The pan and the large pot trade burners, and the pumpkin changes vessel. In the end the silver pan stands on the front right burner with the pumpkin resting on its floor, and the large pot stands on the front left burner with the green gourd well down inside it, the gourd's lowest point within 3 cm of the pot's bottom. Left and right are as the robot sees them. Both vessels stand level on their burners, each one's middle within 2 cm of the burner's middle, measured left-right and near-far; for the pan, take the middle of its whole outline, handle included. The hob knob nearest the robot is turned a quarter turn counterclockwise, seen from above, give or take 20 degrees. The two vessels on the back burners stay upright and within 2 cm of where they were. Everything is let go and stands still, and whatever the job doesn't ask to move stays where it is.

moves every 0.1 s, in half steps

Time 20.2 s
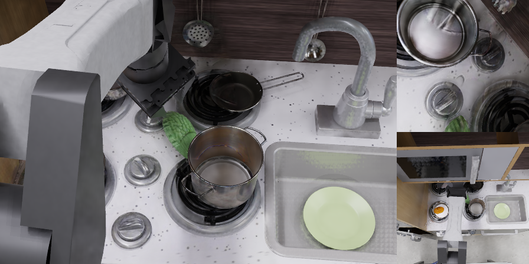C552 R489635366495589545572472563033

R506492497492510501532
R509496493480522502519
R515490490470532503500
R517486484460542504500
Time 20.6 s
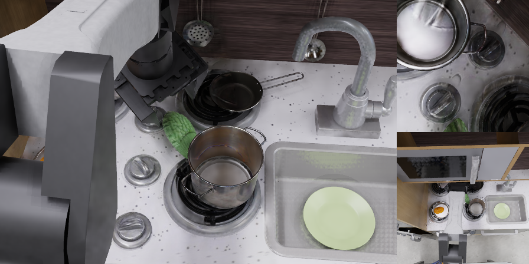C552 R490637367497592539577477560058

R515488470450548505500
R514498456450544505500
R511504445450540505500
R504518441462528504500
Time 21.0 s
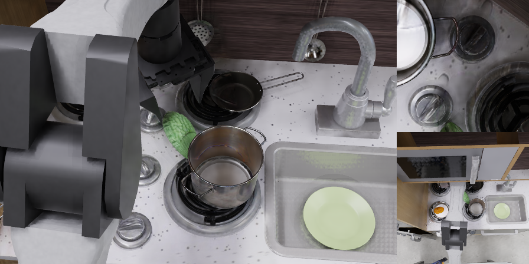C552 R492640368501598520589490545058

R503524451474518503500
R504524461484510502500
R507526471490506501500
R508524483494504499500
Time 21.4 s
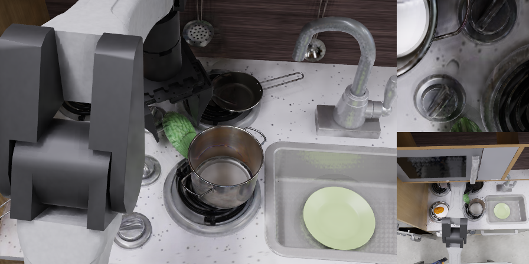C552 R491646362500599510591496542058

R510520495
R513508505
R513500505
R511494505
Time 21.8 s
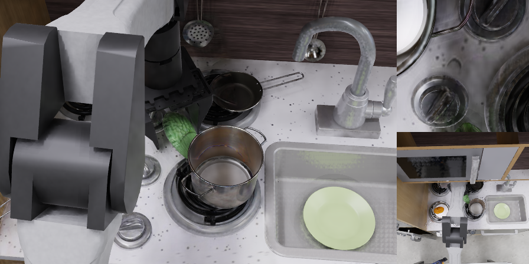C552 R491648362501600510591495541058

R510494503
R510494501
R510494501
R510494501502502500468
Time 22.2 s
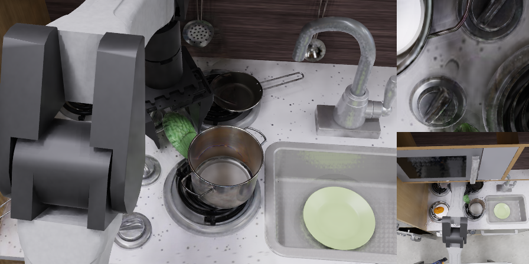C552 R492648362501599510591495541052

R508494501502502500468
R504494502502502500482
R502494502500500500491
R500494502500500500492
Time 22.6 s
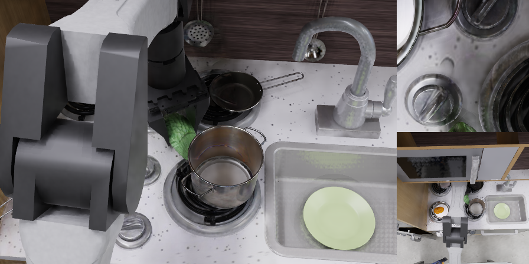C552 R492648362501599510591495540035

R500494502500500500492
R500494500
R500494502
R500494502
R500496500
hold
R497502494
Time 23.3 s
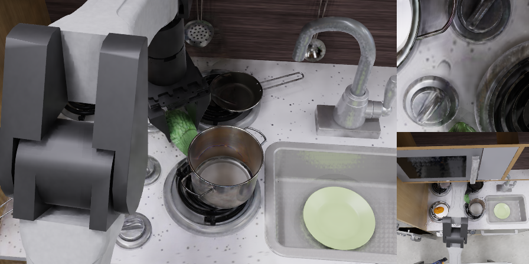C552 R493647363501599512592494540035

R497502494
R499502494
R500502496
hold
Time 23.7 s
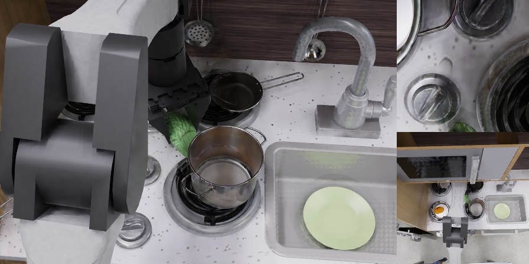C552 R493647363501599511592495540035

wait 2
R496486500
R492470503
R484448506
R477432506
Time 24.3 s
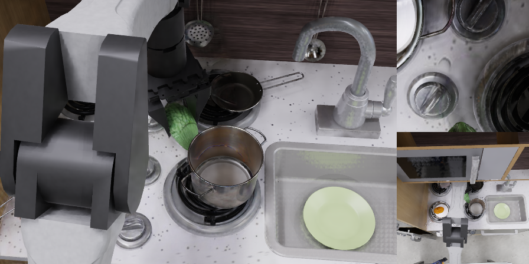C552 R493642364501599512592494539035

R474434501512498501490
R469442495522496502490
R471446491537496504490
R477426508557496504490
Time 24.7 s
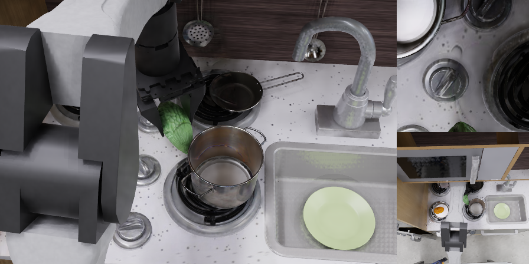C552 R491639359501599513592493539035

R481418532569494505490
R483420548569494507490
R483440552559494506490
R486456544545494506490
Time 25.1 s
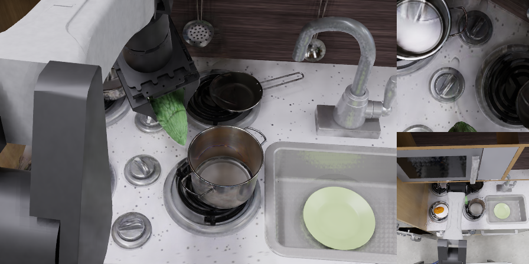C552 R489631361501593536591485538035

R489468533533494505490
R490470525525494506490
R490468519522496504490
R491468515520496504490
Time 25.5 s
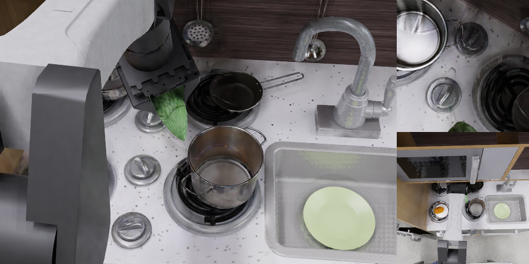C552 R489631363500592540591484537035

R491468511519496504490
R489468511517496504490
R491470511514496503490
R495480509510496503490
